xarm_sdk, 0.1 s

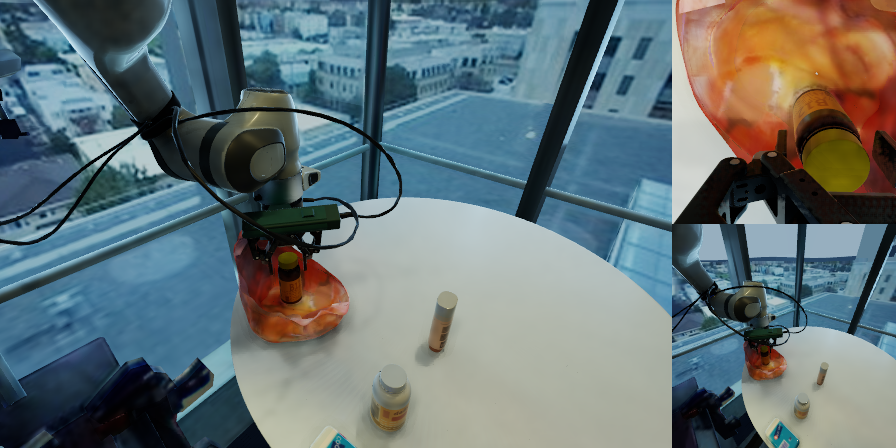R 496 50 83, 0 0 -100, -78 63 1, 65. Camera 160 -364 516, 65 55 -53, 65 -76 0
arm.set_servo_cartesian([495.8, 49.5, 83.4, 179.7, 0.1, -129.2])
arm.set_gripper_position(631)

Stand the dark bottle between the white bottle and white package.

arm.set_servo_cartesian([500.9, 49.5, 75.3, 179.9, 0.1, -130.2])
arm.set_gripper_position(588)
